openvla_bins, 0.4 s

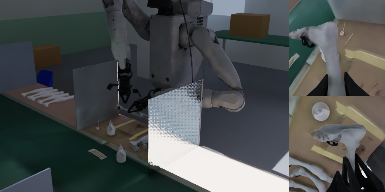R -114 33 1864, -1 92 40, 21 -38 90, 0. L -89 91 1918, -86 49 11, 16 7 98, 22. Camera 868, 0 -94 -34

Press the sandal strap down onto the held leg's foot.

128 129 128 128 128 128 0 128 127 127 128 129 128 0
